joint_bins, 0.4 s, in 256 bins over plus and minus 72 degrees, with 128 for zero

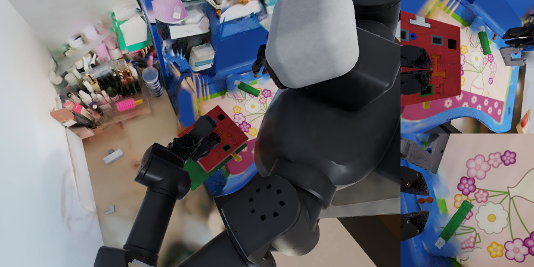R joints -67 -95 117 -140 37 20 53, 203 -348 79, 9 -4 -100, 79 61 5, 25. L joints -57 61 -93 -130 27 23 -37, 211 14 139, -24 -68 -70, -94 34 0, 0. Camera 111 304 1000, 17 -30 -94, -86 -51 0

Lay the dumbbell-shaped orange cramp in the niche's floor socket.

131 134 130 134 136 131 129 68 128 128 128 128 128 128 128 0
